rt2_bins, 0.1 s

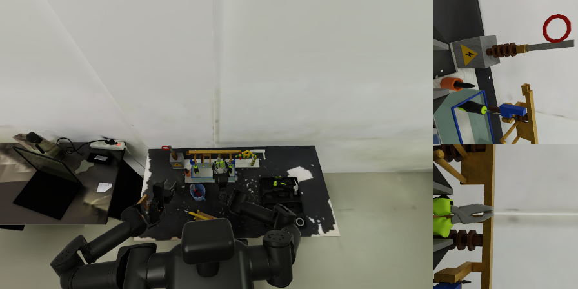R 505 -74 180, 100 3 -1, 3 -100 1, 52. L 393 208 201, 83 -26 -50, -30 -95 0, 45. Camera 44 -28 1300, 46 -3 -89, -6 -100 0

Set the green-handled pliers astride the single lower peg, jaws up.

0 128 128 126 128 128 128 231 128 128 128 128 128 128 144
